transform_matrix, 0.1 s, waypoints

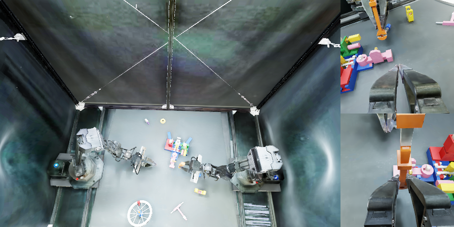R 31 -85 75, 24 87 -44, 97 -23 7, 7. L 38 66 61, -24 -94 -24, -93 29 -20, 0. Camera -202 5 1269, 43 -2 -90, 2 -100 3
right matrix: 0.036 0.970 0.239 0.031 0.443 -0.229 0.867 -0.085 0.896 0.075 -0.438 0.075; gripper: 0.007
left matrix: -0.259 -0.935 -0.243 0.038 -0.177 0.294 -0.939 0.066 0.949 -0.201 -0.242 0.061; gripper: 0.000

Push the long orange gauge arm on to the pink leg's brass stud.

right matrix: 0.109 0.976 0.188 0.055 0.486 -0.218 0.846 -0.083 0.867 -0.001 -0.498 0.059; gripper: 0.000
left matrix: -0.231 -0.950 -0.208 0.068 -0.319 0.276 -0.906 0.046 0.919 -0.142 -0.367 0.061; gripper: 0.001
